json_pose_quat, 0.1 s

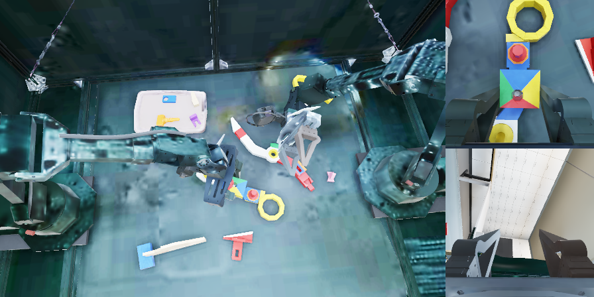R 19 -154 183, -95 27 15, 8 -26 96, 55. L 15 -15 62, -12 -32 -94, -93 36 0, 45. Camera -168 27 795, 37 -3 -93, -9 -100 -1
{"right": {"position": [0.019, -0.154, 0.183], "rotation": [0.385, 0.451, -0.472, -0.652], "gripper": 0.055}, "left": {"position": [0.015, -0.015, 0.062], "rotation": [0.144, 0.559, -0.810, 0.099], "gripper": 0.045}}

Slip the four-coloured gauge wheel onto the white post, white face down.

{"left": {"position": [0.015, -0.014, 0.062], "rotation": [0.144, 0.557, -0.812, 0.100], "gripper": 0.033}}
